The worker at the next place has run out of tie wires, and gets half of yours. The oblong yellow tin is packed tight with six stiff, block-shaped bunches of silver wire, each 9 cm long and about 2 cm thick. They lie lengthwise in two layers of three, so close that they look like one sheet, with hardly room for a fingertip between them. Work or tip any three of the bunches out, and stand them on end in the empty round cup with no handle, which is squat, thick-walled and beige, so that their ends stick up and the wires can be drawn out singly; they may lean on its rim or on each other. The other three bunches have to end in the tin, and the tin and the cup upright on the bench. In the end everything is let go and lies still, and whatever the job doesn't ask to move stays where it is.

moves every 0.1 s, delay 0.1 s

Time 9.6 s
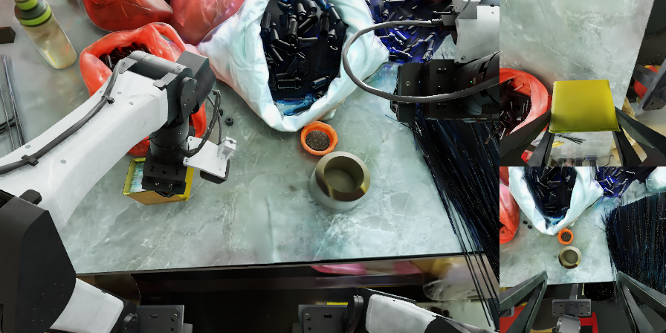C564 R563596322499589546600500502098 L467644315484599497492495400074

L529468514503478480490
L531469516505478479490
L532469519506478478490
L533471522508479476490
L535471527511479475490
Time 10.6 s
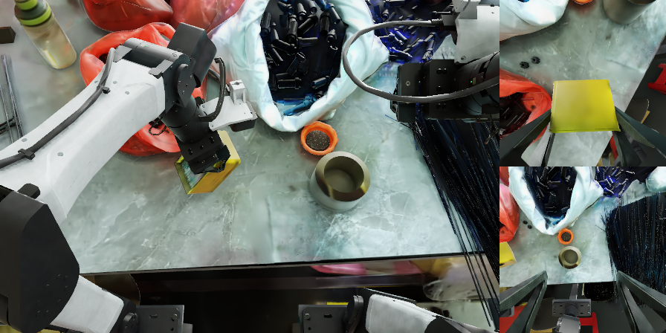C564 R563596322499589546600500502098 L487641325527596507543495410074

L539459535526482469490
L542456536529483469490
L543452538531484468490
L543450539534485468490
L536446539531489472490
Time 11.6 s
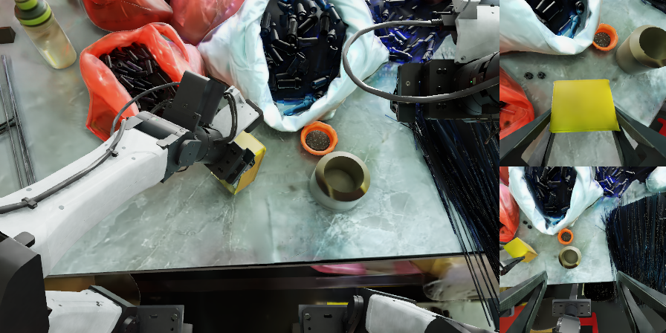C564 R563596322499589546600500502098 L498647330545582536569495428074

L528470522531497478490
L525475519527499480490
L520473522524499484490
L514476521519499487490
L511481517515500490490
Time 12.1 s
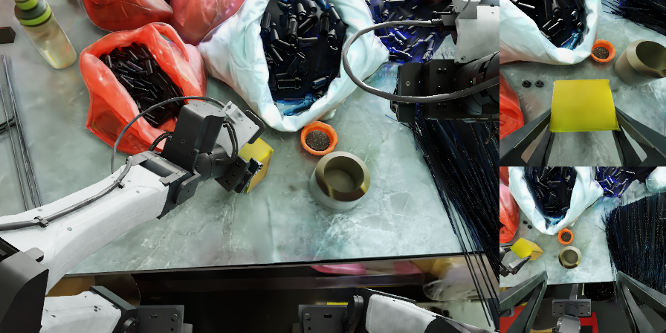C564 R563596322499589546600500502098 L502650330552569550571497430074

L509485515513500492490
L509485513511500493490
L508488512510501494490
L507491511508501495490
L507493511508501496490
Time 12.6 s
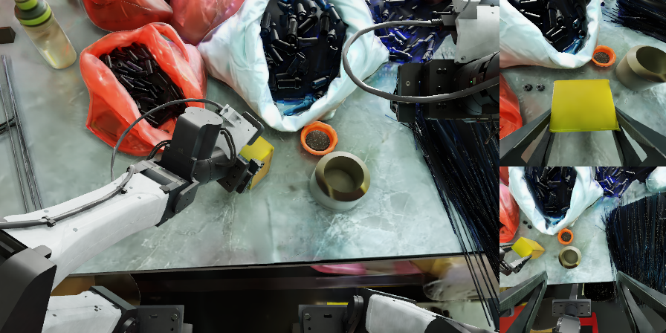C564 R563596322499589546600500502098 L502650331554565554572498430074

L506496509507501496490
L505499508506501497490
L504501506505501498490
L503500505504501498490
L502500504504501499490
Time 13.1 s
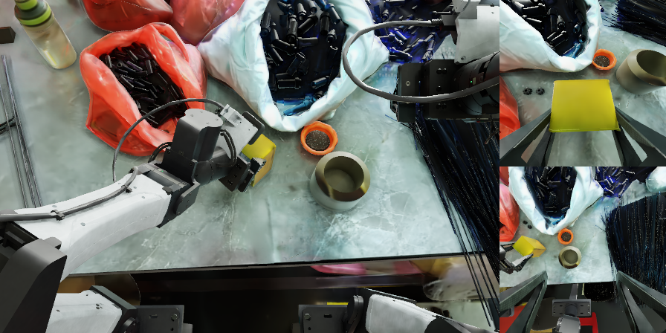C564 R563596322499589546600500502098 L503651332556562556572498430074

L502500504503501499490
L502500504503501500490
L502500504503501500490
L502500504503501500490
L501500503
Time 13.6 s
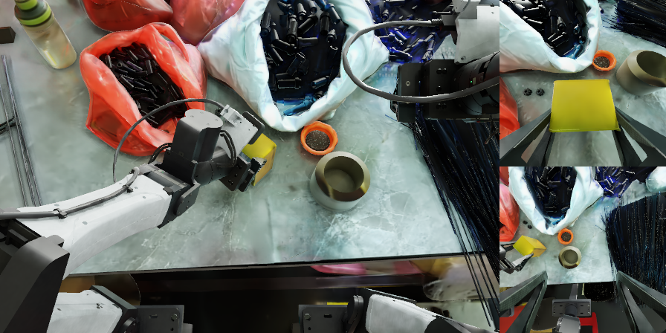C564 R563596322499589546600500502098 L504651332556561556572498430074

hold
hold
hold
hold
L501495502504501498490
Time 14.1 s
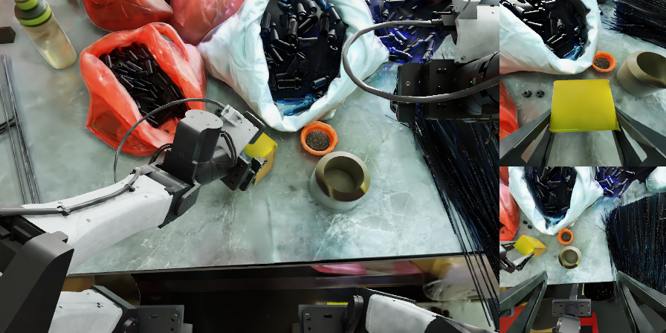C564 R563596322499589546600500502098 L504651333557559557571498430074

L502491503507501495490
L500491500509500493490
L498490498510500491490
L497489498510500491490
L495489497509500491490
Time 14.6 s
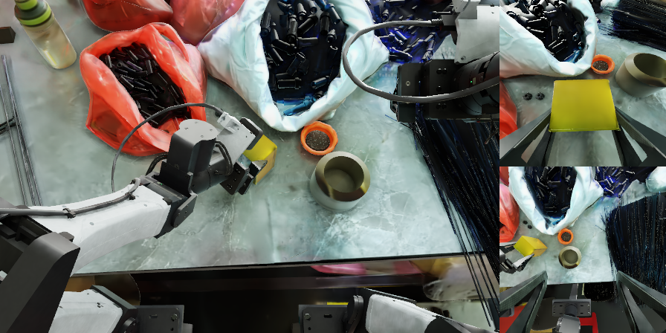C564 R563596322499589546600500502098 L504651332560552560570500429074

L495489497508500491490
L494489496509500490490
L494488496509500490490
L495487497509500490490
L496487498510500490490
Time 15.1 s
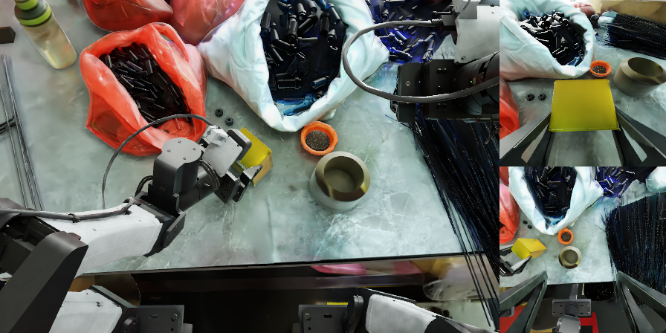C564 R563596322499589546600500502098 L502650330564542564570501429074

L496486498510500489490
L496485498511500489490
L496484498511500489490
L496483498512500489490
L496482497512500488490
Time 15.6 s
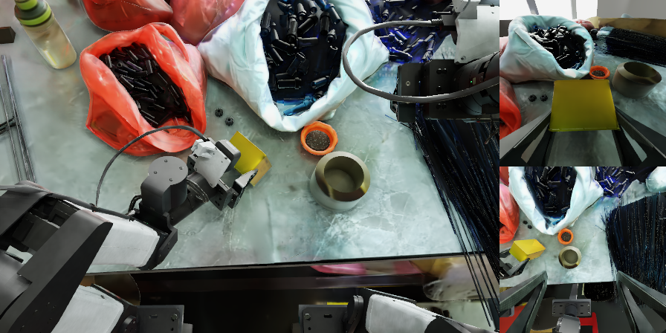C564 R563596322499589546600500502098 L499650327568529568571501429074

L497492499506500492490
L499500502500499496490
L500504503496499498490
L503501506496499498490
L506499508497499498490
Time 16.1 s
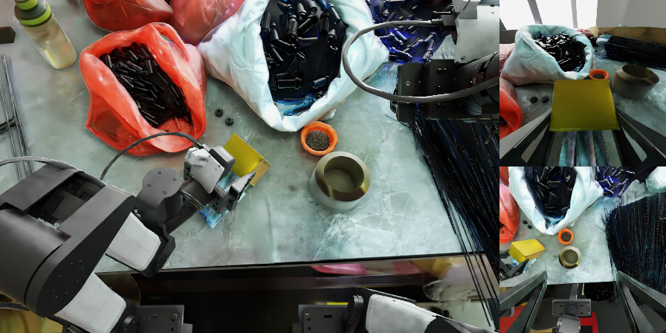C564 R563596322499589546600500502098 L498650326569522569571502429074

L508497510498500498490
L508496510498499498490
L508495510498499498490
L508494509498499497490
L508494509499500497490
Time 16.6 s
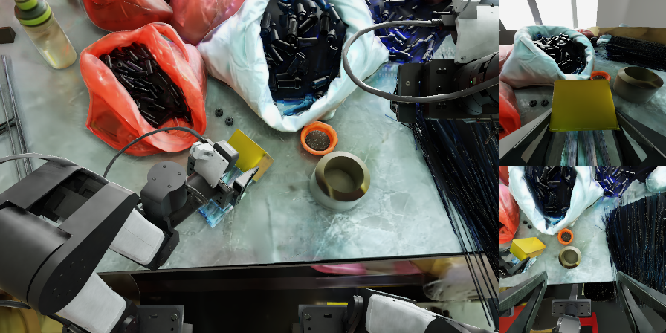C564 R563596322499589546600500502098 L500650329568522569571502429074

L508494508499500497490
L506496507498500497490
L505496505498499498490
L503497504498499498490
L503498503498499498490
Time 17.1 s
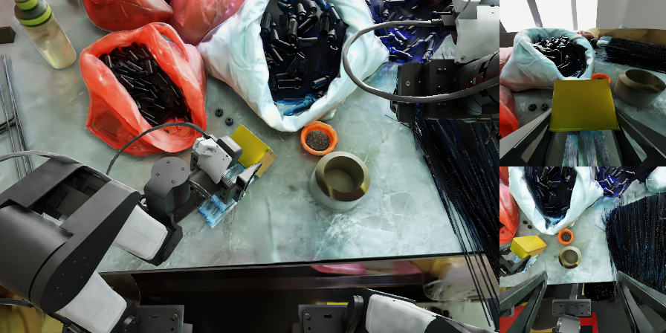C564 R563596322499589546600500502098 L502649331569521569571502429074

L503496503498500497490
L503496503498500497490
L503496503
L502497502
L501498500
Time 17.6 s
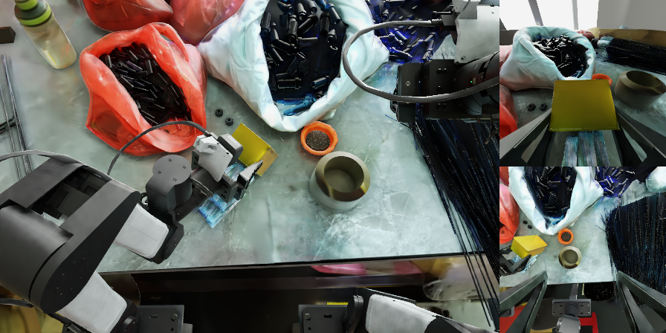C564 R563596322499589546600500502098 L502649331568522570571500430074

L501498499
L501498499
L501498499
L501497499
L501497499
L501497500
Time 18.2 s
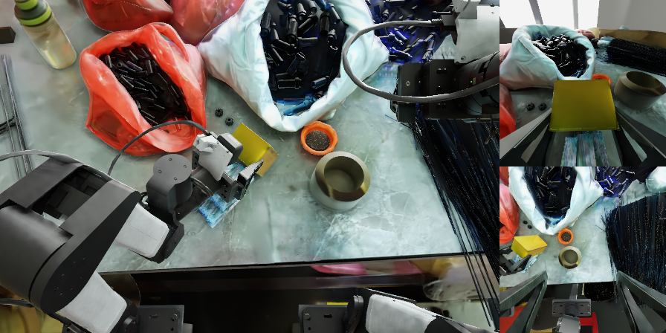C564 R563596322499589546600500502098 L502649331569522569571499430074

L500499500
hold
hold
L498506498495499503490
L497513495489499506490
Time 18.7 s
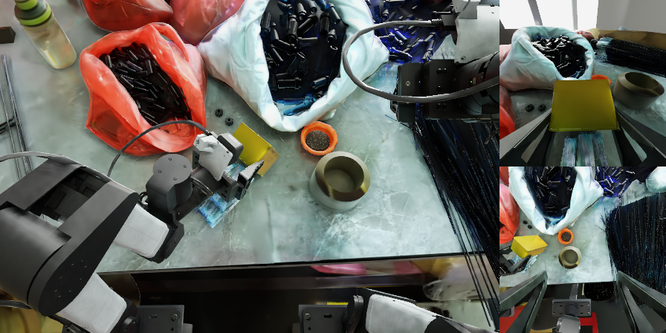C564 R563596322499589546600500502098 L502648331569522569571499429074

L496504495487499508490
L496496496487499510490
L496493497486499512490
L496498497484499515490
L495509496480499519490
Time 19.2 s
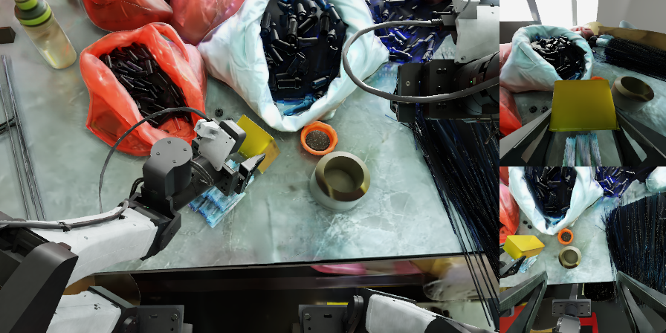C564 R563596322499589546600500502098 L503640331568529567571497429074

L494515495478499522490
L493514494476499524490
L492510493476499524490
L492506490477502525490
L491505487478505525490
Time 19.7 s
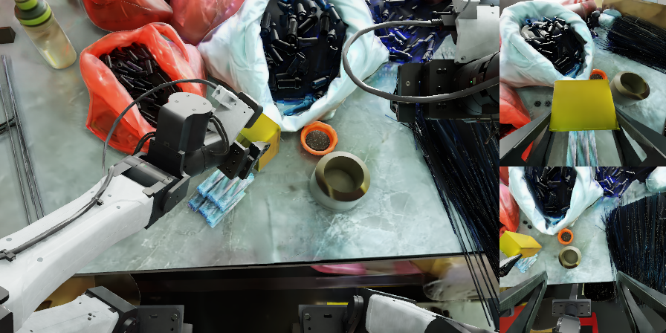C564 R563596322499589546600500502098 L504635333562552559571497429074

L486510483478510525490
L481516480478513525490
L473520477479515525490
L466520476479515524490
L462520476480515524490
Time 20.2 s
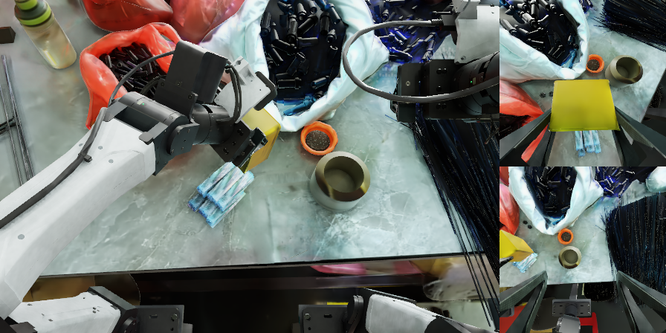C564 R563596322499589546600500502098 L502628331551576540562500422074

L462518475480516524490
L463517475481517524490
L463515476481516524490
L461514477483516525490
L460513478483515526490
